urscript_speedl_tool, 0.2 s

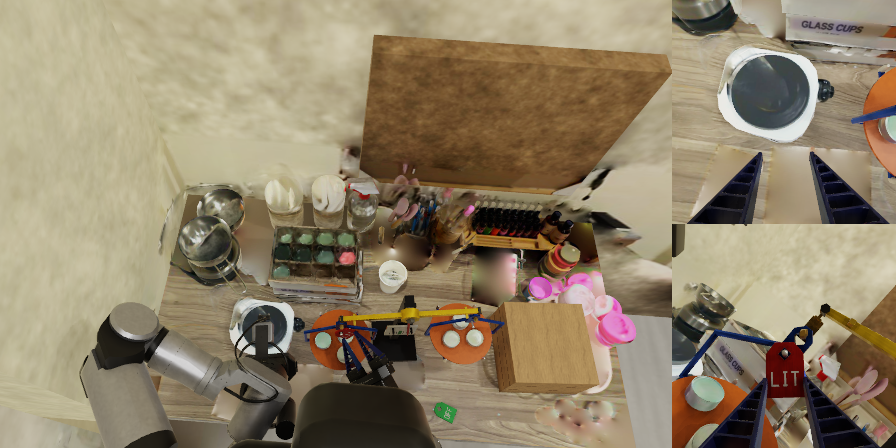R 60 1120 313, -52 -23 82, 69 -67 25, 35. L -121 1170 289, -4 82 58, 100 0 7, 46. Camera 1301, 2 88 48, 100 -2 0

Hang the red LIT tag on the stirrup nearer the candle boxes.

speedl(in_tool([-0.003, -0.002, 0.001, 0.00, 0.00, 0.00]), a=5) # right
rq_move(255) # right
speedl(in_tool([0.000, 0.000, 0.000, 0.00, 0.00, 0.00]), a=5) # left
rq_move(142) # left
